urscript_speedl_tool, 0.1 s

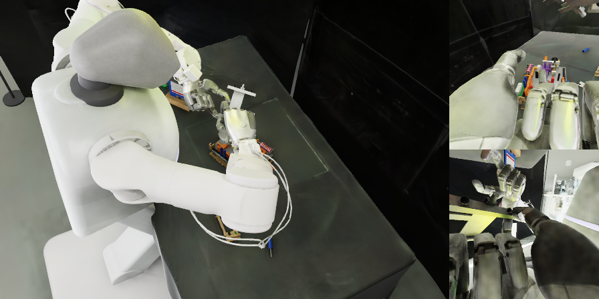R -2 962 867, -36 54 76, -36 68 -65, 7, tips -44 -88 193, -41 -100 193, -27 -77 97, -8 -80 92, 11 -86 81. L 15 1036 964, 78 -12 -61, -30 79 -53, 39, tips -51 69 197, -51 119 197, -27 78 98, -5 79 94, 13 85 84. Camera 1223, 1 80 61, 100 -1 0

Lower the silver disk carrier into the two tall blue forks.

speedl(in_tool([0.114, 0.152, 0.126, 0.00, 0.00, 0.00]), a=5) # right
rq_move(255) # right
set_thumb([0.000, 0.000, 0.000]) # right
set_index([0.000, 0.000, 0.000]) # right
set_middle([0.000, 0.000, 0.000]) # right
set_ring([0.000, 0.000, 0.000]) # right
set_little([0.000, 0.000, 0.000]) # right
speedl(in_tool([0.061, 0.069, 0.066, 0.24, -0.21, -0.60]), a=5) # left
rq_move(145) # left
set_thumb([0.000, 0.000, 0.000]) # left
set_index([0.000, 0.000, 0.000]) # left
set_middle([0.000, 0.000, 0.000]) # left
set_ring([0.000, 0.000, 0.000]) # left
set_little([0.000, 0.000, 0.000]) # left
